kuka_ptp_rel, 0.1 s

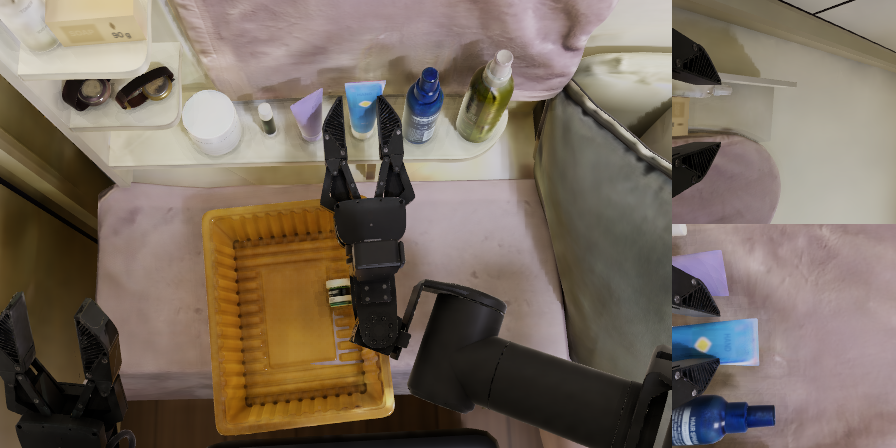R joints -25 -25 75 -88 -23 -24 -65, 499 -27 189, 99 5 12, 6 -100 -3, 39. L joints 32 33 -13 -99 -18 -77 46, 255 244 345, 68 -8 72, -12 -99 0, 55. Camera 165 -4 950, 25 1 -97, -2 -100 -2

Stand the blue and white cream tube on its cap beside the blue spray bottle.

R: PTP_REL {A1 -0.01, A2 -0.15, A3 0.00, A4 -0.39, A5 -0.16, A6 0.40, A7 -0.04}
R: GRIP(1.9)
L: GRIP(54.3)
